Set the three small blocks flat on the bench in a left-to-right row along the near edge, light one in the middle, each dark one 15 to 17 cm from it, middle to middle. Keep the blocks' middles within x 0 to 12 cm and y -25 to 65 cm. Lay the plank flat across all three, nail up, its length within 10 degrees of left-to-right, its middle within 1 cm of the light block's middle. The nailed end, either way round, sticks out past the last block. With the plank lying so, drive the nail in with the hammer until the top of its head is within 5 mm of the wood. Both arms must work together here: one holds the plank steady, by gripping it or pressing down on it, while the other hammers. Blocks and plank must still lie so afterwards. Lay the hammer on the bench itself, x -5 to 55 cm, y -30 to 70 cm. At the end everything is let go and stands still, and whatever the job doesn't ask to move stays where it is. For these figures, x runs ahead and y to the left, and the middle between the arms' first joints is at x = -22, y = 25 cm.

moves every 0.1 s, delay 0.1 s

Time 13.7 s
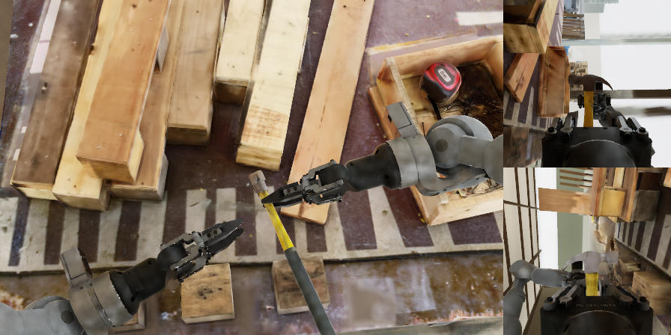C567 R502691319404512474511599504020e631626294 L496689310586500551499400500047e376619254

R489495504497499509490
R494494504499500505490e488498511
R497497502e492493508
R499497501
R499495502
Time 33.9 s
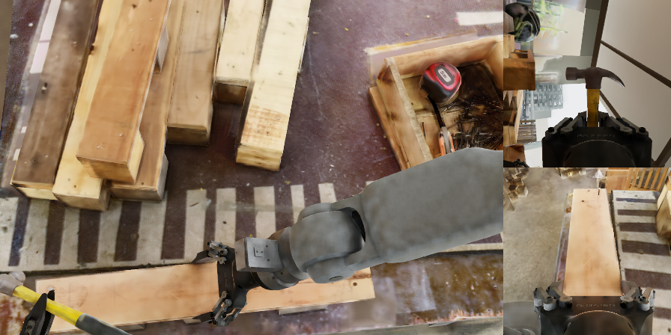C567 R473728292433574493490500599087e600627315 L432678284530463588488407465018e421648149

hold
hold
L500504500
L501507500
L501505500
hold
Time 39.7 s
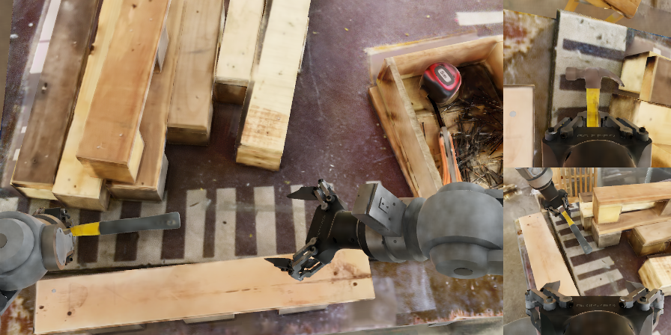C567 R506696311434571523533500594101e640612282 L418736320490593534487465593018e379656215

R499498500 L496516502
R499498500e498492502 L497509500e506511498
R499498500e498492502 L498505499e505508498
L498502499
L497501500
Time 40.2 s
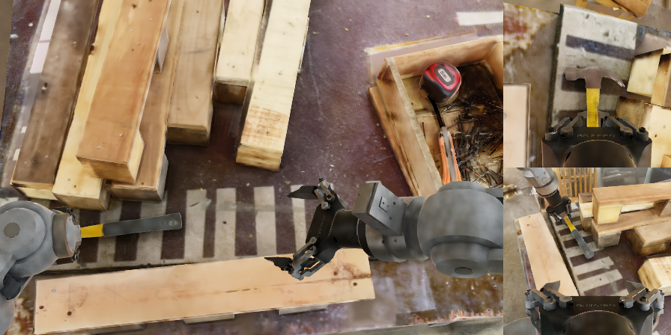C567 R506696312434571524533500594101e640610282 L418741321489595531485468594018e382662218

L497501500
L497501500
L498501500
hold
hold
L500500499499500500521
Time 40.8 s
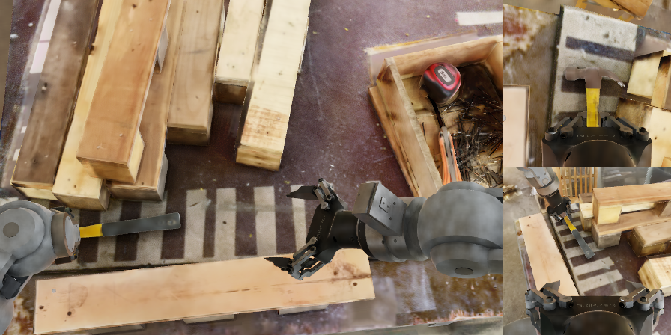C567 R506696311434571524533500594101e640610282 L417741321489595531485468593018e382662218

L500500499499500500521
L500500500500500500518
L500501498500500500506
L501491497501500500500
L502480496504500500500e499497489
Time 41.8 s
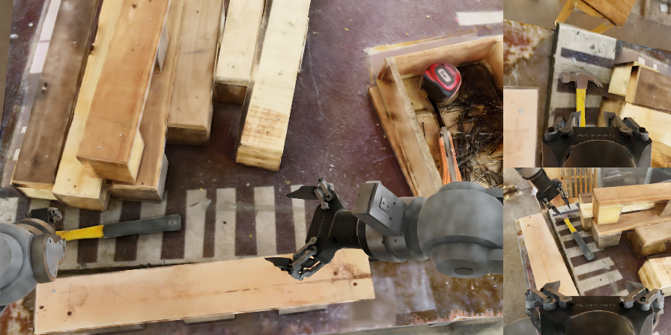C567 R506696311434571524533500594101e640610282 L416722319487589544485454588038e380655207

L493458493512500500500
L492468495509500501500
L495477497506500501500
L498489499503500500500e511511489
L500496499e508510495
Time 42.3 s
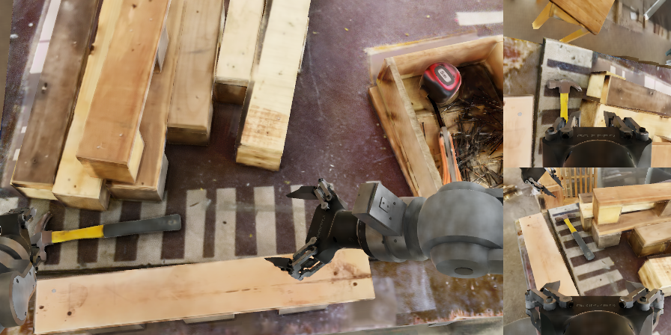C567 R506696311434571524533500594101e640610282 L413706316485581557486441580038e387658191

hold
hold
hold
hold
hold
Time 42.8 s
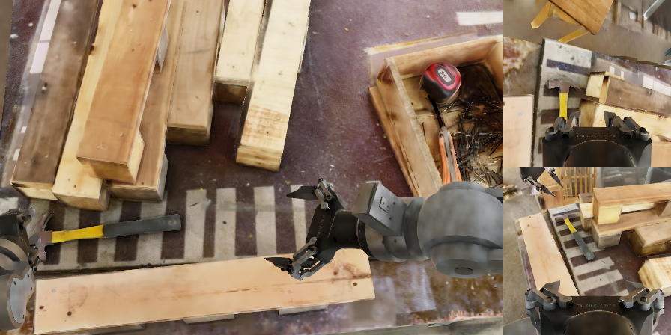C567 R506696311434571524533500594101e640610282 L413706316486581557486441579038e388660190

hold
hold
hold
hold
hold
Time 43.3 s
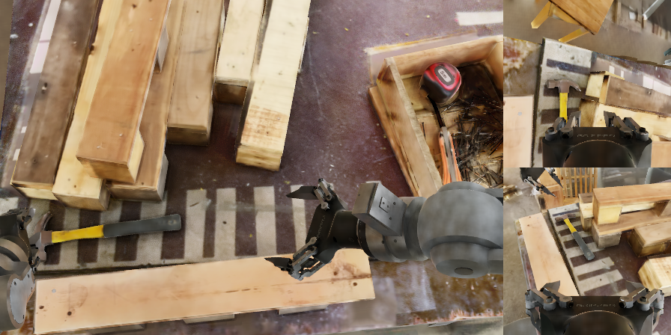C567 R506696311434571524533500594101e640610282 L413706316486581557486441579038e388660189

hold
hold
hold
hold
hold
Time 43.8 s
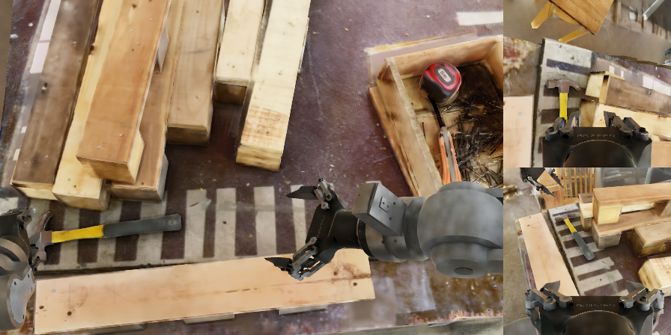C567 R506696311434571524533500594101e640610282 L413706316486581557486441579038e388660189

done
